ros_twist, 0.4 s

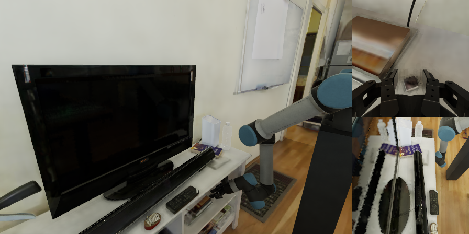R 519 151 29, 71 32 -63, 41 -91 0, 42. Camera -6 985 868, 70 -66 -29, -69 -73 0

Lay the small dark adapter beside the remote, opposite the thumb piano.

twist: {linear: {x: 0.002, y: 0.002, z: -0.010}, angular: {x: -0.01, y: 0.01, z: 0.07}}
gripper: {position: 0.042}
